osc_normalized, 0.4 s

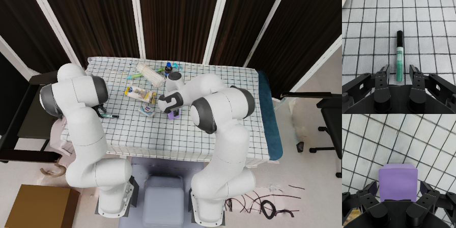R 489 -22 62, -1 0 -100, -93 -37 1, 85. L 439 429 32, -2 -45 -89, -100 5 0, 39. Camera -176 -36 1179, 49 2 -87, 8 -100 2

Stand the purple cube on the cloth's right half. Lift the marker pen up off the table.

[0.002, -0.004, -0.058, 0.000, 0.000, 0.000, -0.91, -0.001, -0.004, -0.046, 0.000, 0.000, 0.000, 0.16]
